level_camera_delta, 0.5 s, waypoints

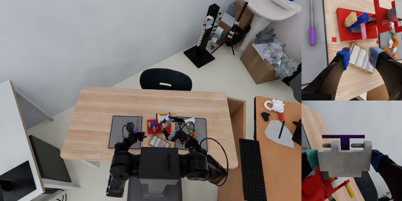R 77 1020 390, -73 -6 68, 49 -73 47, 76. L -79 1106 355, 51 63 58, 82 -56 -11, 29. Camera 1246, -2 88 47, 100 2 0

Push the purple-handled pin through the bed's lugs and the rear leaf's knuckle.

R518500543448539507460 L453581509536490555501
